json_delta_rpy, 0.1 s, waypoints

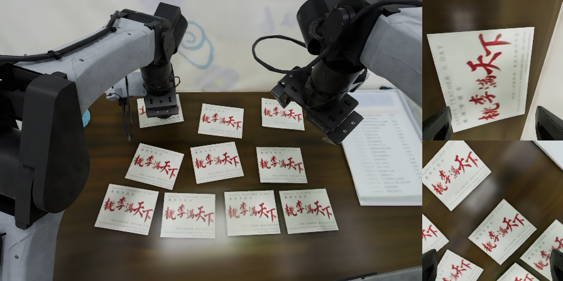R 323 -241 144, 15 -16 -97, -80 -60 -3, 98. L 464 42 43, 24 2 -97, 97 6 24, 73. Camera 59 -3 554, 49 -10 -87, -11 -99 5

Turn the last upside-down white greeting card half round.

{"right": {"position": {"x": -1.1, "y": -5.8, "z": -0.1}, "rotation": {"roll": -2.6, "pitch": 1.2, "yaw": 6.7}, "grip": 1.00}, "left": {"position": {"x": 11.8, "y": 5.4, "z": 6.5}, "rotation": {"roll": 0.2, "pitch": -1.1, "yaw": 0.7}, "grip": 0.61}}
